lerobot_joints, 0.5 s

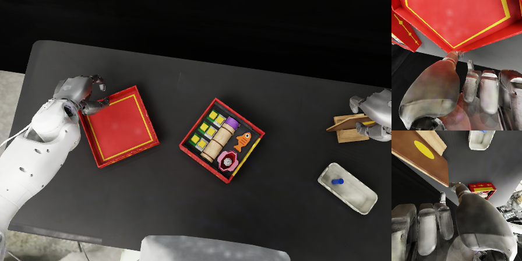R joints 81 -61 5 78 -118 9 22, 522 -316 194, 7 2 -100, -95 -30 -7, 23, tips -48 -79 195, -45 -109 195, -26 -77 96, -8 -80 90, 10 -87 79. L joints 34 -60 46 81 -97 1 -16, 494 358 78, 21 -31 -93, 83 56 0, 22, tips -46 80 192, -44 110 193, -25 79 99, -6 81 93, 14 87 84. Camera 257 46 1030, 19 3 -98, 18 -98 0
{"right_j1.pos": 80.9, "right_j2.pos": -61.4, "right_j3.pos": 5.2, "right_j4.pos": 77.9, "right_j5.pos": -118.1, "right_j6.pos": 9.1, "right_j7.pos": 22.2, "right_grip.pos": 24, "right_thumb_x.pos": -47.6, "right_thumb_y.pos": -78.9, "right_thumb_z.pos": 194.6, "right_index_x.pos": -44.6, "right_index_y.pos": -109.3, "right_index_z.pos": 195.1, "right_middle_x.pos": -26.4, "right_middle_y.pos": -77.1, "right_middle_z.pos": 95.7, "right_ring_x.pos": -8.4, "right_ring_y.pos": -80.3, "right_ring_z.pos": 90.1, "right_little_x.pos": 9.8, "right_little_y.pos": -86.6, "right_little_z.pos": 79.1, "left_j1.pos": 34.2, "left_j2.pos": -60.0, "left_j3.pos": 46.0, "left_j4.pos": 81.2, "left_j5.pos": -97.3, "left_j6.pos": 0.5, "left_j7.pos": -15.6, "left_grip.pos": 23, "left_thumb_x.pos": -45.9, "left_thumb_y.pos": 79.6, "left_thumb_z.pos": 192.3, "left_index_x.pos": -44.2, "left_index_y.pos": 109.5, "left_index_z.pos": 192.6, "left_middle_x.pos": -24.7, "left_middle_y.pos": 79.2, "left_middle_z.pos": 98.6, "left_ring_x.pos": -5.5, "left_ring_y.pos": 81.1, "left_ring_z.pos": 93.2, "left_little_x.pos": 13.8, "left_little_y.pos": 86.8, "left_little_z.pos": 83.6}

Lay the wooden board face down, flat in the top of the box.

{"right_j1.pos": 86.3, "right_j2.pos": -65.4, "right_j3.pos": 2.3, "right_j4.pos": 73.8, "right_j5.pos": -116.3, "right_j6.pos": 5.5, "right_j7.pos": 29.0, "right_grip.pos": 22, "right_thumb_x.pos": -47.6, "right_thumb_y.pos": -78.9, "right_thumb_z.pos": 194.6, "right_index_x.pos": -44.6, "right_index_y.pos": -109.3, "right_index_z.pos": 195.1, "right_middle_x.pos": -26.5, "right_middle_y.pos": -77.1, "right_middle_z.pos": 95.6, "right_ring_x.pos": -8.3, "right_ring_y.pos": -80.2, "right_ring_z.pos": 90.3, "right_little_x.pos": 9.8, "right_little_y.pos": -86.6, "right_little_z.pos": 79.1, "left_j1.pos": 34.2, "left_j2.pos": -60.0, "left_j3.pos": 46.0, "left_j4.pos": 81.2, "left_j5.pos": -97.3, "left_j6.pos": 0.5, "left_j7.pos": -15.6, "left_grip.pos": 25, "left_thumb_x.pos": -45.9, "left_thumb_y.pos": 79.9, "left_thumb_z.pos": 192.2, "left_index_x.pos": -44.1, "left_index_y.pos": 109.1, "left_index_z.pos": 192.4, "left_middle_x.pos": -24.7, "left_middle_y.pos": 79.2, "left_middle_z.pos": 98.6, "left_ring_x.pos": -5.5, "left_ring_y.pos": 81.1, "left_ring_z.pos": 93.1, "left_little_x.pos": 13.8, "left_little_y.pos": 86.8, "left_little_z.pos": 83.6}
